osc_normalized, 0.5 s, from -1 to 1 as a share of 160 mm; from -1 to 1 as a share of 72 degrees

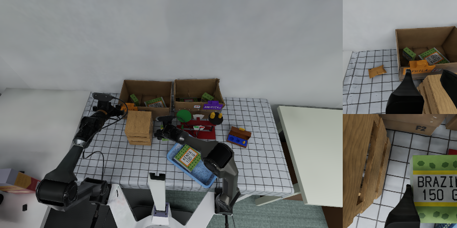R 316 1 87, 41 9 -91, 22 -98 0, 66. L 361 267 267, 82 -7 -57, -9 -100 0, 48. Camera -155 -40 1026, 54 3 -84, 7 -100 2

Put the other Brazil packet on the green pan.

[0.101, -0.074, 0.704, -0.040, -0.110, 0.244, 0.51, 0.000, 0.000, 0.000, 0.000, 0.000, 0.000, 0.04]
